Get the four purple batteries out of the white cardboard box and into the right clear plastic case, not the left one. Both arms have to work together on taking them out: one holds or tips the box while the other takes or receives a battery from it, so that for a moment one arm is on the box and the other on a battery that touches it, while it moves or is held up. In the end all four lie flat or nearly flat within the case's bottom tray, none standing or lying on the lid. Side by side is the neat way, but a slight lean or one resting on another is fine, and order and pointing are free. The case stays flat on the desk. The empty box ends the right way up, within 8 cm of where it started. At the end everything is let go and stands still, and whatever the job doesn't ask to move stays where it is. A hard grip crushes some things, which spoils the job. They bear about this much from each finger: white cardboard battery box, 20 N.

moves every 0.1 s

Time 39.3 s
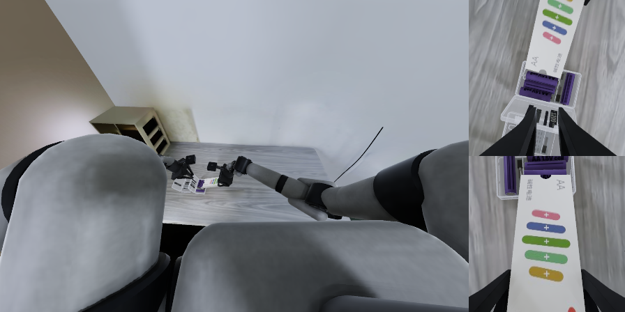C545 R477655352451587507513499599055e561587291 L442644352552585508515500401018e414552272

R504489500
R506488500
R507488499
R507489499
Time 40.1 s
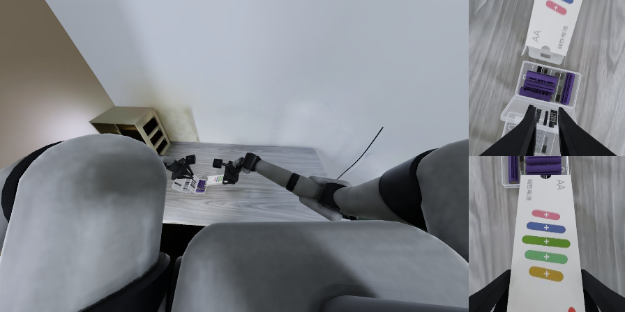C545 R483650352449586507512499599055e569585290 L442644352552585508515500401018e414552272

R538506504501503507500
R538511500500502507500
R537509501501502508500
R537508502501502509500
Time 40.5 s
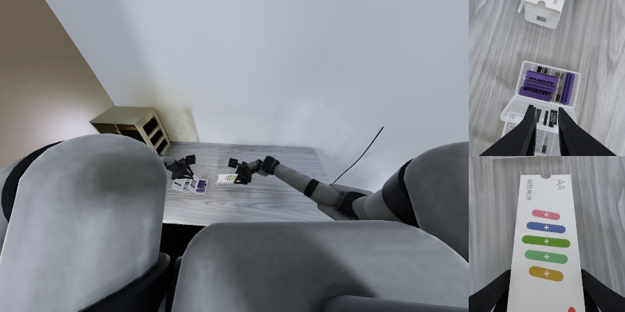C545 R498652354441580510515499599055e580587284 L442644352552585508515500401018e414552272

R536510501501501509500
R535512500500502508500
R524508499500502505500
R524513499500502506500
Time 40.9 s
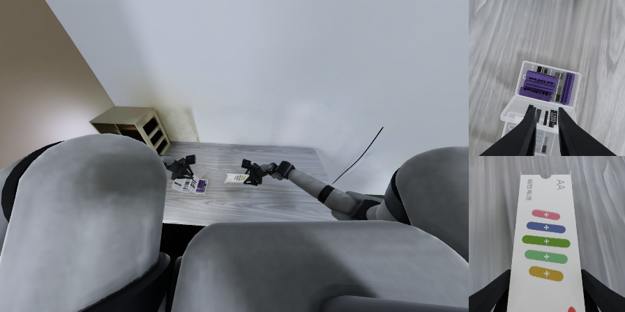C545 R512656356433573513518499598055e588587278 L442644352552585508515500401018e414552272

R524514500501501509500
R526517500501502508500
R522518497500502506500
R513514497500501505500
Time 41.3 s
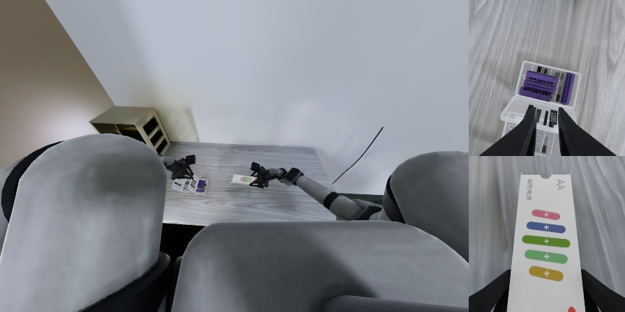C545 R521662356427567515519499598055e589590275 L442644352552585508515500401018e414552272

R510511499501501505500
R505506500501501504500
R503506499500501503500
R502505499
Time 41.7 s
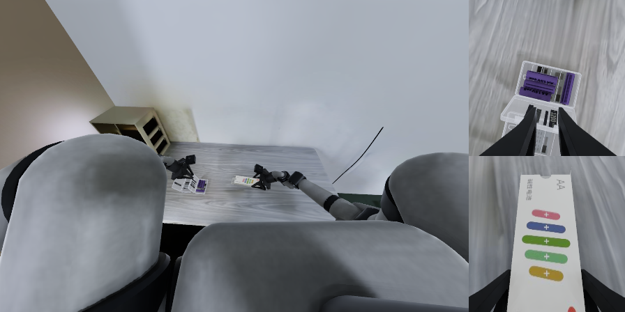C545 R523666356425564516520500598055e588591274 L442644352552585508515500401018e414552272

R503506499501501503500
R502504498
R502504497
R503502499
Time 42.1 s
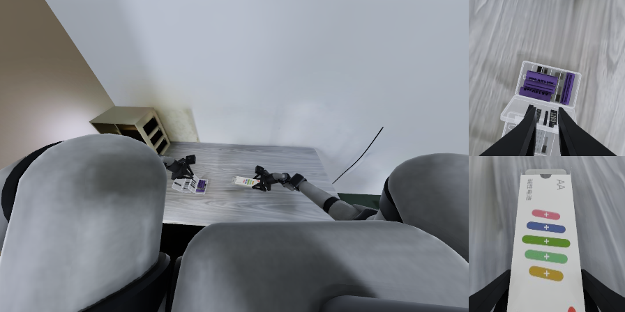C545 R524668356424563516521500598055e587592274 L442644352552585508515500401018e414552272

R504502500
R504502499
hold
R501500499
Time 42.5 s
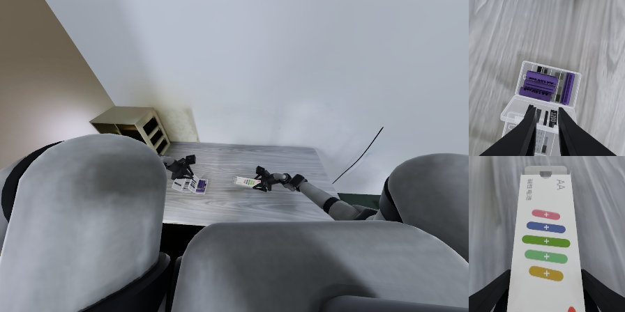C545 R525668356424563516521500598055e587592274 L442644352552585508515500401018e414552272

R501500499500500500519
R501500499500500500519
R500500500501500501512
hold
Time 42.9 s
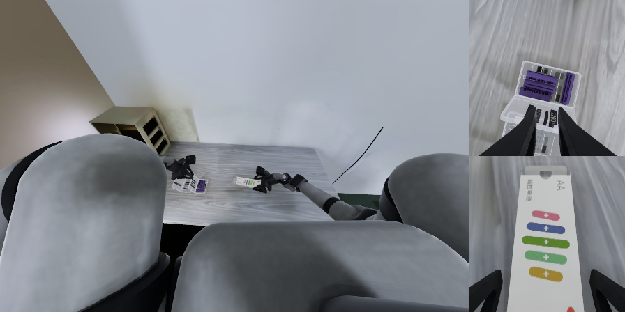C545 R525668356424563517521499598072e587592274 L442644352552585508515500401018e414552272

hold
hold
hold
hold
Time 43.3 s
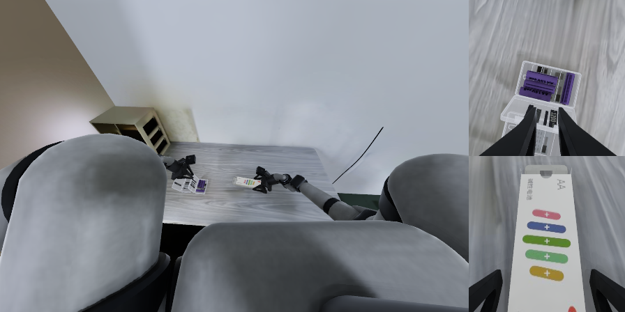C545 R525669356424563517521499598072e587592273 L442644352552585508515500401018e414552272

hold
hold
R500493500
R500486500
R500473500
